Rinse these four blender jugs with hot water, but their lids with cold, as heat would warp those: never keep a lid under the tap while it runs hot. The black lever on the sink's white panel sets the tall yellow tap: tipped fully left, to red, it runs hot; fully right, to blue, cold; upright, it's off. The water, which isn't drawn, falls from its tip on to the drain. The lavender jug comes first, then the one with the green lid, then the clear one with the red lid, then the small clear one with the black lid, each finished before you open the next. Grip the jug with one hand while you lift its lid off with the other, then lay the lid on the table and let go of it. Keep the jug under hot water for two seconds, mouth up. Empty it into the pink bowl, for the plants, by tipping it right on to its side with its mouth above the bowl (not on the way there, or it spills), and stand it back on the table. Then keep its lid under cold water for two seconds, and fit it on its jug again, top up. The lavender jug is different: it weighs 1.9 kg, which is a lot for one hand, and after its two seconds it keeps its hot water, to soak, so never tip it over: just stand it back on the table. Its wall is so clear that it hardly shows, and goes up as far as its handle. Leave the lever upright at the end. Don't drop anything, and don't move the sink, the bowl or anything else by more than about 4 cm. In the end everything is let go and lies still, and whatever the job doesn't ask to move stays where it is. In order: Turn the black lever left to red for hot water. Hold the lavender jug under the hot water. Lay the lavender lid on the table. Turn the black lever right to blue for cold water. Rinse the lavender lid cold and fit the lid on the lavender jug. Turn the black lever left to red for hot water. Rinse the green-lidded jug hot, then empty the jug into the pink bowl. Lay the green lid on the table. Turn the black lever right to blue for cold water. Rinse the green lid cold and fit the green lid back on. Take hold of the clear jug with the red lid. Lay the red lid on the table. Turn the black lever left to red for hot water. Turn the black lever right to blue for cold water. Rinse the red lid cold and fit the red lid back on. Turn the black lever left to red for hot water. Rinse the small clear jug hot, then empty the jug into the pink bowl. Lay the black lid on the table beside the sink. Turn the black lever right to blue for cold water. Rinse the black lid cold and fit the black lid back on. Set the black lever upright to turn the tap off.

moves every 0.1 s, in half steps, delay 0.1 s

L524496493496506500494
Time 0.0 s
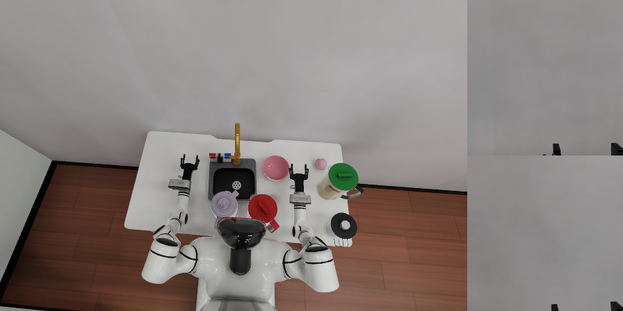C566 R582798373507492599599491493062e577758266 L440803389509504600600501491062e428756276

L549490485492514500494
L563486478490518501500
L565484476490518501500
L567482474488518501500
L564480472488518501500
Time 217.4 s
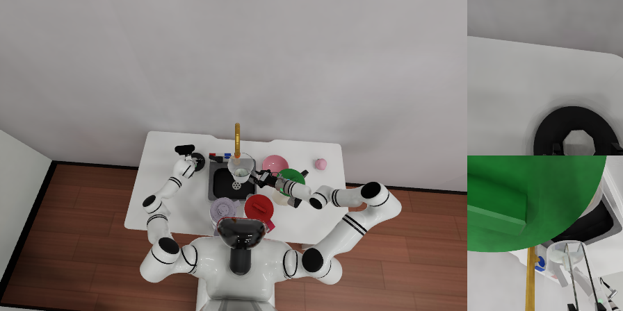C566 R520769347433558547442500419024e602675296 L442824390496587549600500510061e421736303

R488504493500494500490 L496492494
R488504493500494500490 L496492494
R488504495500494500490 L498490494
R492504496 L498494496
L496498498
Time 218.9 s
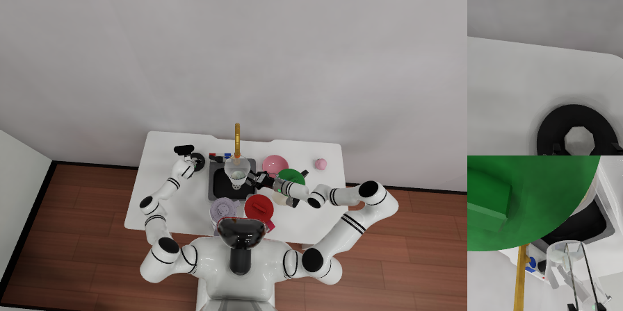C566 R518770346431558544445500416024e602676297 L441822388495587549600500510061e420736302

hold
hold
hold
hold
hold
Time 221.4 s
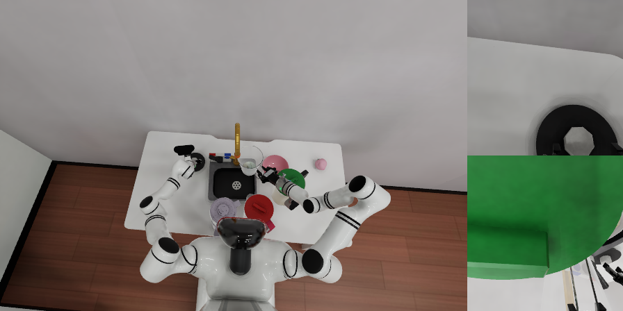C566 R532773359456558569416500446024e593679304 L442822389496586550600499509061e417737299

R526508535500540500490 L520484495517516489495
R520504531502538500490e454524531 L520482491523522487500
R516502531502538500490e452524529 L519482489525522487500
R512500527500540500490 L523476483523524485500
R512498527500538500490 L525474477523524485500
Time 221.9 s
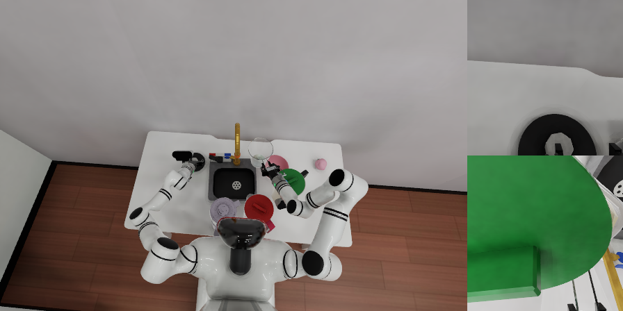C566 R537775366481558579403500477024e581683311 L448817387516575564599489489057e408738290

R509496523502538500490 L523470475523522483500
R511496521502540500490 L526470472521524483500
R505494514500540500490 L524466473519526483500
R507492512502540500490 L524464471517526483500
R504492508502538500490e448528507 L520462471515526483500
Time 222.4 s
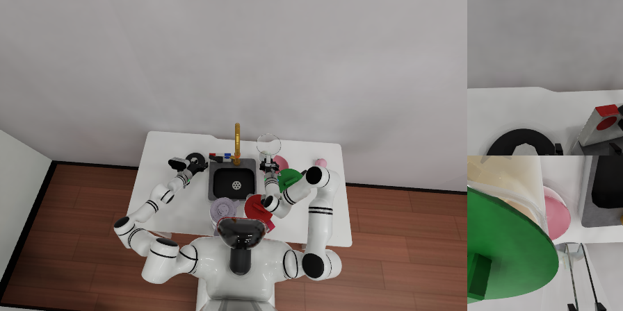C566 R540775370510558581401499513024e565687315 L456809380542558570591478464057e399732284

R506494506502538500490e454530505 L524456471515530483500
R506492502500540500490 L527456474511532483500
R504492498500540498490 L529458476507534486500
R502486494502540500490 L532480498506524492500
R505486490502540500490 L533504520504512498500
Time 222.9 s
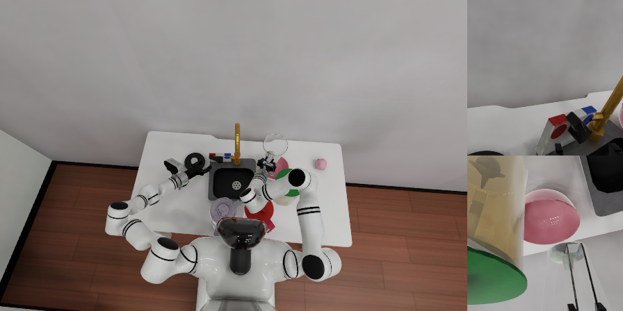C566 R541773369538558572412500547024e551692315 L463799375565545561575470441057e397720294

R505480490502540500490 L538518528
R505478488500540500490e453524489 L534520530
R501470484500536504490e467512492 L519512517
R499464482498532508490 L506504506
R487458489495516520490 L514490501499498510500
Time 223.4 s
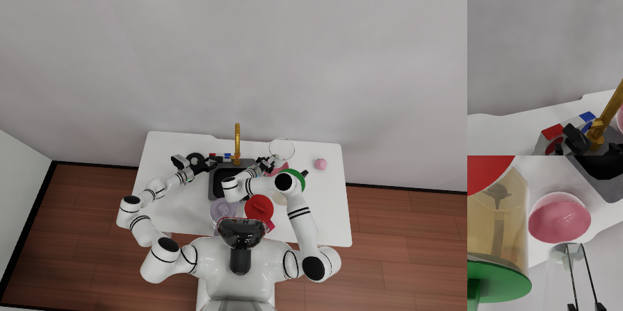C566 R542768365558560555432498573024e545693313 L469802380567544560574470440057e403723299

R482456495494506534490 L528480500499498518500
R482458501492500541490 L544466499499500522500
R484466499492500541490 L544468499500500526500
R486470499492500539490 L550468499500500528500
R488474499492500539490 L548476497498498530500
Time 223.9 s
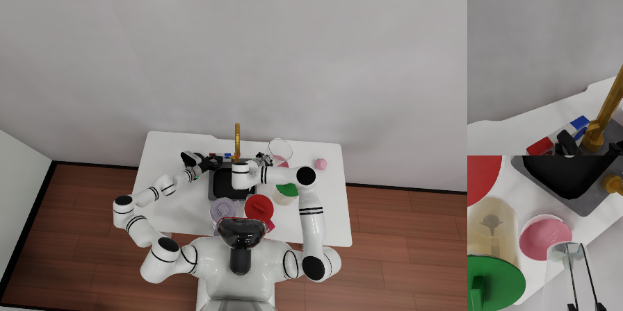C566 R538759364536580549437482576024e560684314 L478797380554559560579489440057e402721299

R496478500492500541490e594498495 L552486497498498532500
R502482502492498541490e597508488 L558494499500500534500
R508486504492500541490 L556504499502502530500
R508488506492500541490 L550510499502502526500
R514494505492500539490 L542516498499500524500
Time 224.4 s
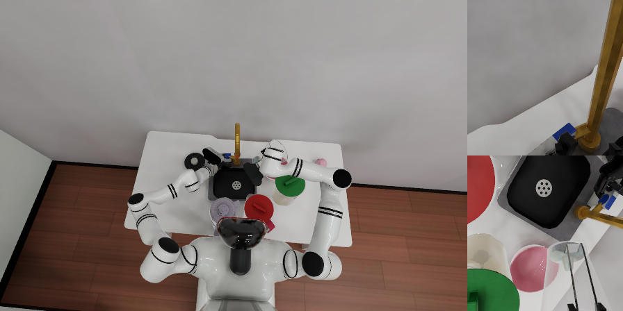C566 R538755364505591542446467577024e583684310 L489798380535572560580511441057e413728304

R516498505494502540490 L540516498499502524500
R518504507494502540490 L524510499501502514500
R518506507492500541490 L510502499
R521510509492502541490 L491484488
R523514511492504543490 L483468479
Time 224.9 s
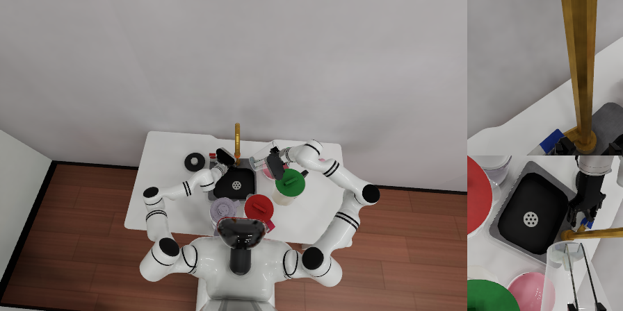C566 R543757364473590535459456580025e602693300 L494799379528575560577519440057e421728308

R525520509492504543490e542566460 L472456474
R527522510492504541490e530570466 L470452472
R525528509490502541490 L457462478
R525530509490504541490 L445474489
R516518507494504526490 L458490496
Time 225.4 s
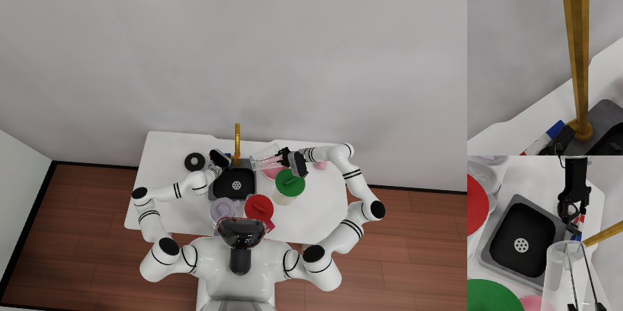C566 R550763366443577529475451583024e609707293 L485789373528575560577520440057e412723306

R512508505495504522490 L466498500
R508502508497500524490 L466502502
R516510505495502522490 L458502504
R510504505495502518490 L470500502
R506496506497502514490 L476502501
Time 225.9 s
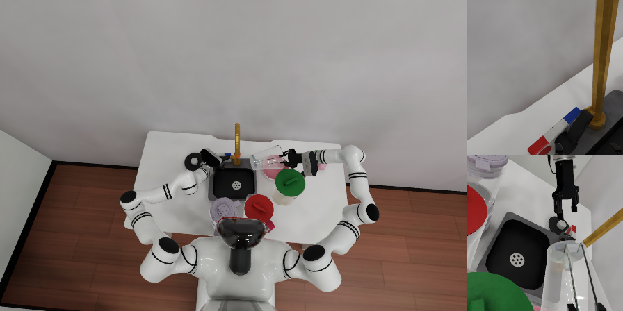C566 R554766367431568526485451586024e608713293 L477789374528575560577520440057e405720303

R504494506499502512490 L480502501
R504492506499500512490 L482502503
R502494506499500512490 L482502503
R502494506499500512490 L482502503
R502494504499500510490 L480502503
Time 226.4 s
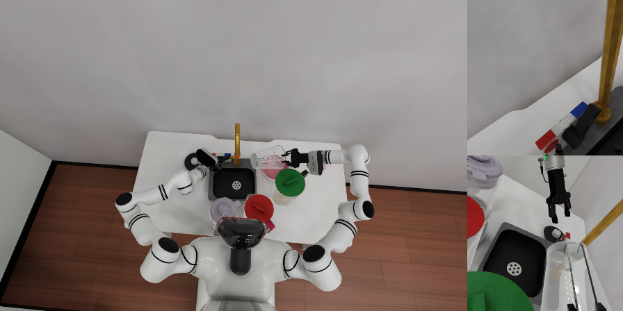C566 R556766367425561525489451587024e605714295 L474790374528575560577519440057e403719301

R502494504498502508490 L484502503
R498494504 L490500501
R498496504
R496494504
R496494502
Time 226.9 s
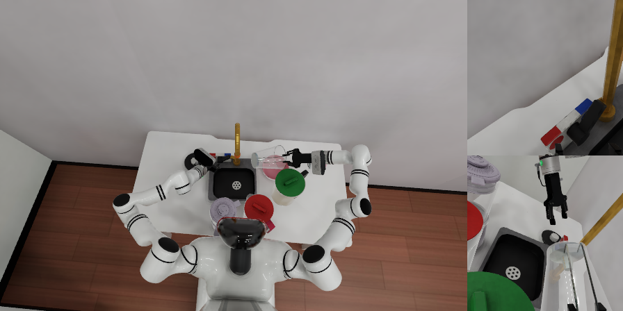C566 R556766367424559525492452587024e603713297 L472790374528575560577519440057e401719300

R496494502
R496496502
R498496504
hold
hold
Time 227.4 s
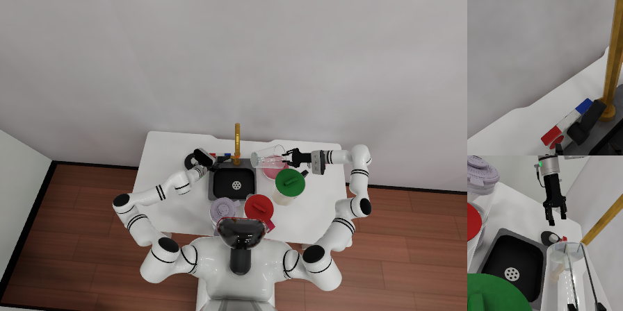C566 R556765368423559526492452587024e604713296 L472790374528575560578519440057e401719300

hold
hold
R490502497503500488490
R480504495506500474490
R473496492510496463490
R471488492510496461490
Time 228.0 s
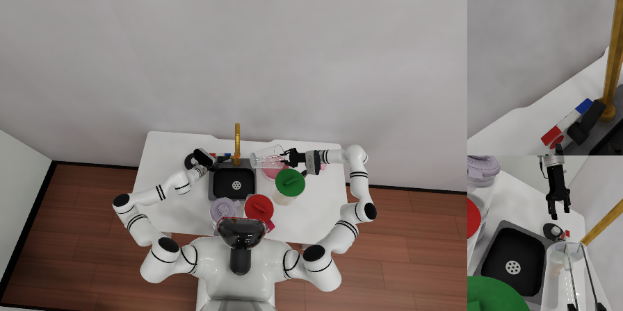C566 R552765367433569527485451586024e607711293 L472790374528575560578519440057e401719300

R472476494512496459490
R472472494512496459490
R472468496512496459490
R474472496512498459490
R476474497512498459490
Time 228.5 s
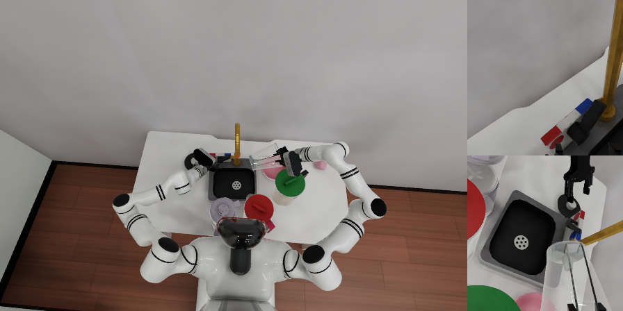C566 R545758365460585533468453583024e607699296 L472790374528575560578519440057e401719300

R478478495510496457490e451458545
R480484497510496457490e439464548
R478488497510496459490
R482494499510498459490
R484496501510498459490
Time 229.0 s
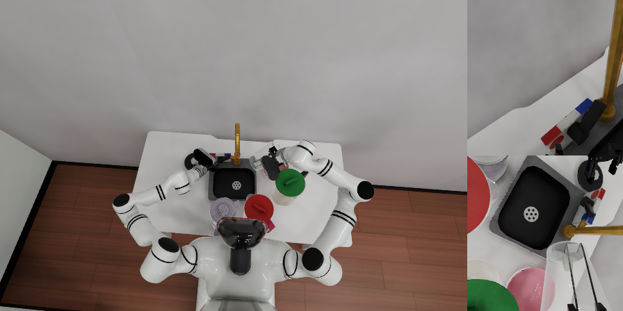C566 R540754364492592539452462579024e592689307 L472790374528575560578519440057e401719300

R486500499510498459490
R488502501510500459490
R500508504512498459490
R512510507512496459490
R539510514512492461490
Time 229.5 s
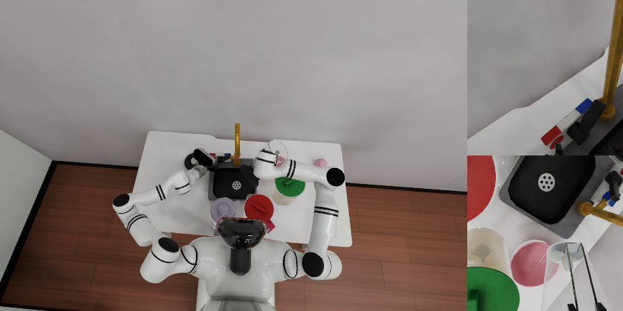C566 R539756364524584548438476574024e572686314 L472790374528575560578519440057e401719300

R553508519512488463490
R565508520514488461490e494524504
R563510518514488461490e494530506
R563510518512488461490
R563508518512488463490
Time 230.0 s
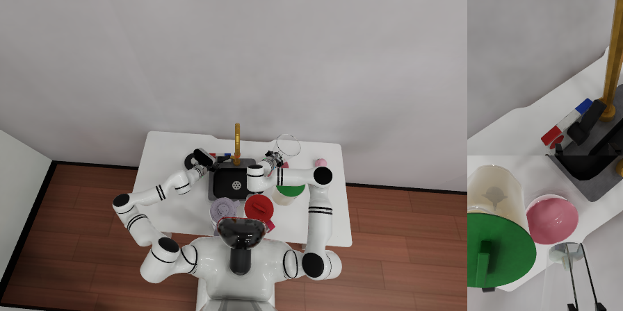C566 R552758368542569558426490566024e569689315 L472790374528575560578519440057e401719300

R563510516510488469490
R565514512509488475490
R569520510505490486490
R573524508504492494490
R571522508502492498490e575520482
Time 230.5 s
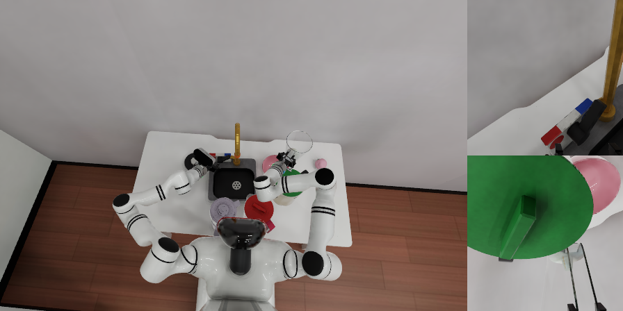C566 R568763370547558566419499558024e577693313 L472790374528575560578519440057e401719300

R570522502502492498490e577520476
R570522496502492500490
R566522494502492498490
R565522488502492498490
R565526482502490500490
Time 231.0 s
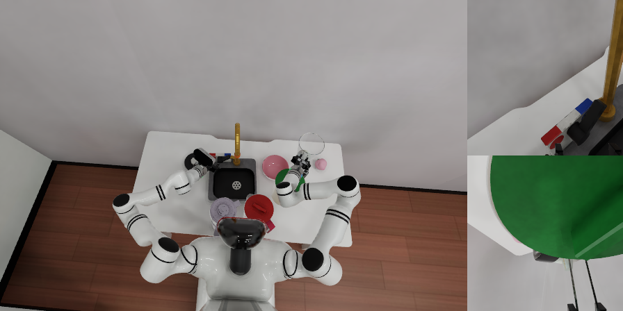C566 R586770369541558571414499551024e596695305 L472790374528575560578519440057e401719300

R565524478500492498490
R558524469500492498490
R552524463502490500490e561510442
R552526457500490500490e559510439
R541526450500490498490
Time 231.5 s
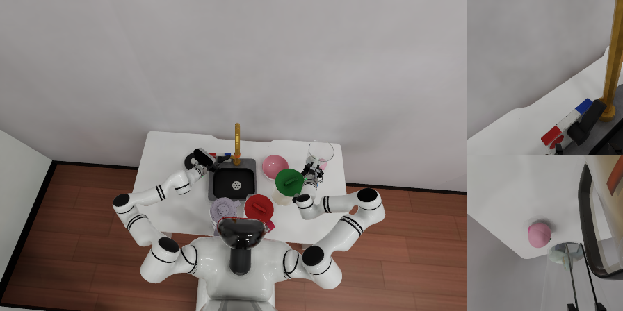C566 R598777361536558573410499544024e609696294 L472790374528575560578519440057e401719300

R531526444500488498490
R527530442500490500490
R523526441500490500490
R514526435500490498490
R512526435500490498490
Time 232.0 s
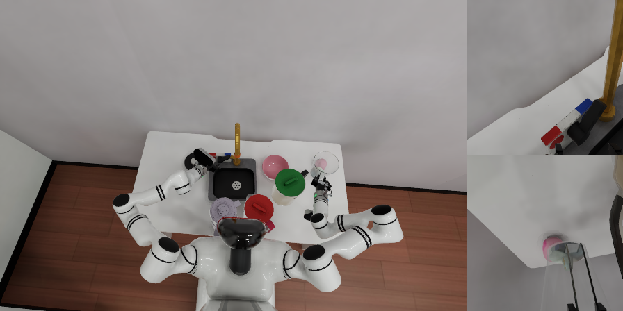C566 R604783346529558576407500536024e618699281 L472790374528575560578519440057e401719300

R506524436500490500490e525522442
R500522432500490500490e522522439
R498522432500490500490
R492518432500490500490
R486516433500490498490
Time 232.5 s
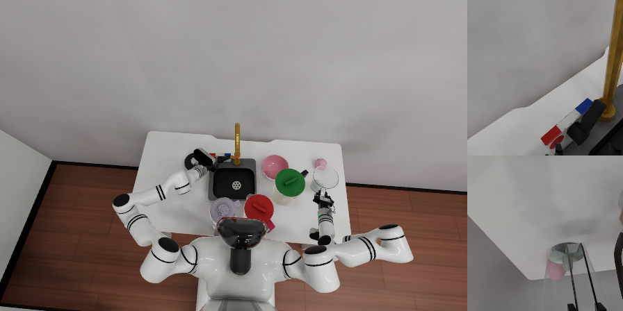C566 R603790327521558579404500526024e623704266 L472790374528575560578519440057e401719300

R484516433500492500490
R478514435500490500490
R476512433502490500490
R474512435502490500490
R472510436500490500490
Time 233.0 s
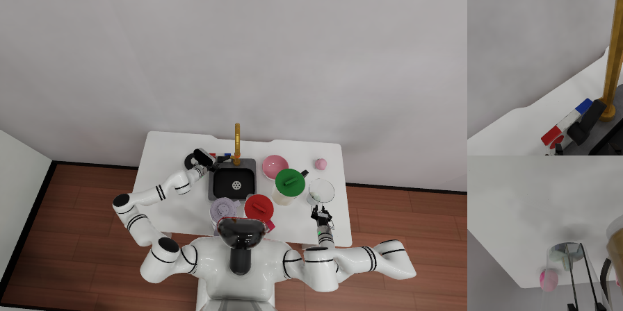C566 R598793312515558580402500519024e623710256 L472790374528575560578519440057e401719300

R468506436500490500490
R466506438500490500490e495518446
R460506440500490500490e493520446
R457504442500488500490
R455502445502488500490
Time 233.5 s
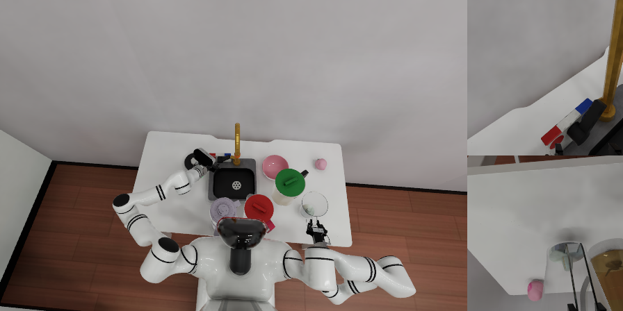C566 R589795297508558581400500510024e622715245 L472790374528575560578519440057e401719300

R455500445502488500490
R449500445500488502490
R451498447500490502490
R451498447502490502490 L480516505494492498505
R449496447502488500490 L460532508490484497505
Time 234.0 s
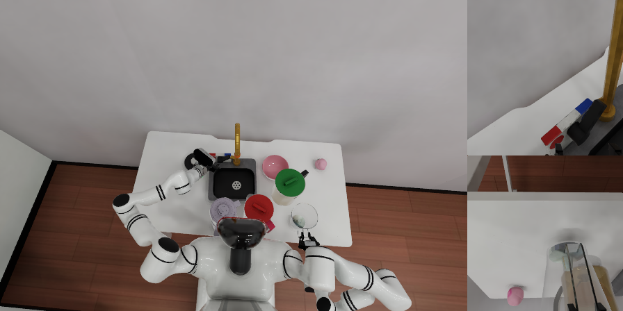C566 R577795283500558582400500500024e618720236 L471791375527576559579518441058e401719299

R455510457502490500490 L447540511488478495500
R466524468502494502490 L446542509488476495500
R481540485 L444542509488476495500
R492550498504498502490 L444544509488476495500
R498544504 L442544509488476495500
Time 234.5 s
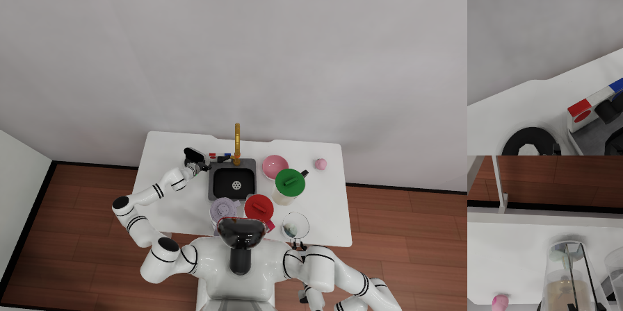C566 R571803276496557582400499496024e614727230 L456801377518581555590509457061e401721298

R496532502 L444542507488476495500
R496514502 L444542507490476495500
R496506498 L444542505490476495500
R496504496498500500528 L446540503490476495500
R496504496498500500528 L448538505492478496500
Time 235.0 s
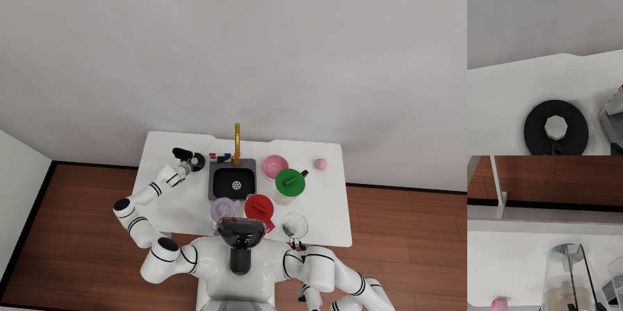C566 R571807277496556583400500495027e611730230 L442812378511586550597501477061e401723296

R497490478500500500524 L472522504496488498500
R500472462500500500507 L492508500
R501470452 L504500502
R502472458 L504500502
R500476466
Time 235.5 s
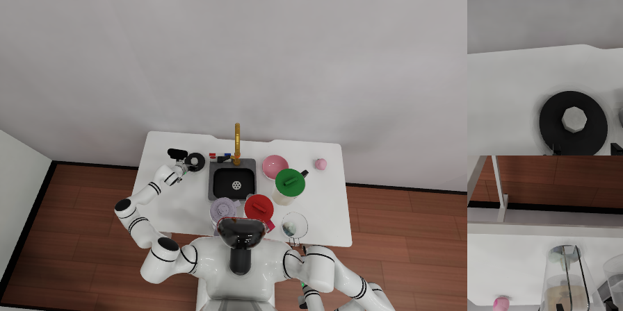C566 R571802269496556583400500495051e611727226 L438815379508587549598500482061e401724296

R503484476
R501486480
R501488482
R501490482
R501490484
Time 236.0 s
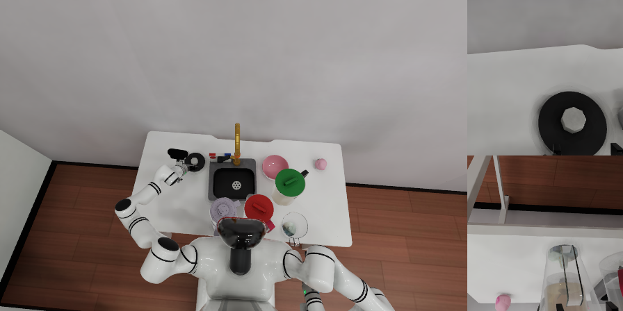C566 R571799264496556583400500495051e611725223 L438815379509587549598500482061e402724296

R499490486
R499490486
R499490486
R499494490
R500496496
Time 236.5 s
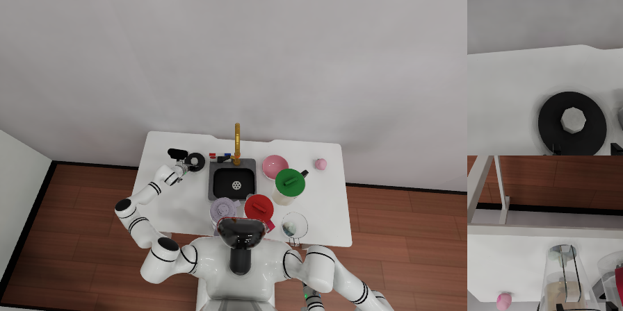C566 R571797261496556582400500495051e610724221 L438815379509587549598500482061e402725297

hold
hold
L503512516
L506524534
L509532544
L509534544
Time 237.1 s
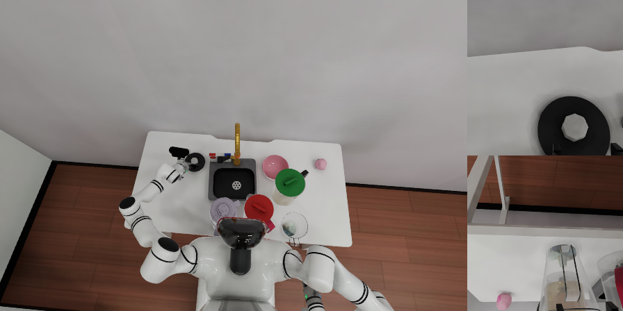C566 R571797261496556582400500495051e610724221 L439818384509587549598500481061e406726300

L506524528
L503522518
L501526514
L503526512
L502518508
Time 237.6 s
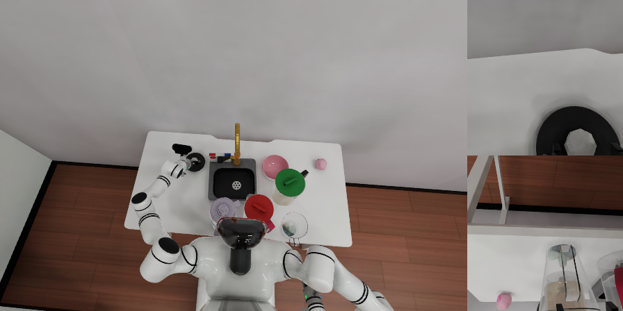C566 R571797261496556582400500495051e611724221 L440825390509587549598500482061e415729304

L500514508
L500514508
L500514508
L502512506
L502512506
